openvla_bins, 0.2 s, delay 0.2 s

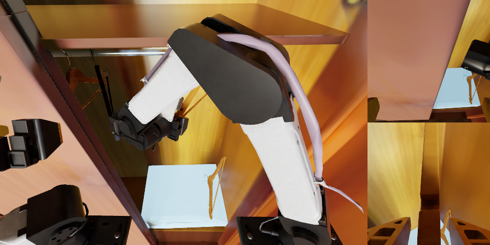R -17 -18 538, 49 -32 81, 86 35 -38, 34. L -275 15 275, 4 -18 98, 100 0 -4, 94. Camera 437, 0 -73 -68

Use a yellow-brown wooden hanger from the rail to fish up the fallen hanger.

128 128 128 128 128 128 70 128 128 128 128 128 128 255
